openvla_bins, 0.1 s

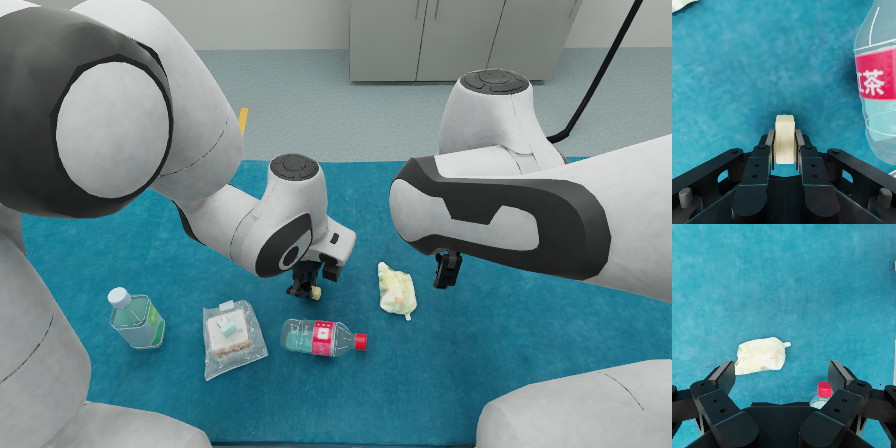R 170 59 697, 2 64 77, -14 77 -63, 85. L -54 126 853, 1 63 77, -35 73 -59, 16. Camera 772, -1 -63 -77

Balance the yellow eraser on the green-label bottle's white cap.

128 128 128 128 128 128 255 128 124 123 128 128 128 0
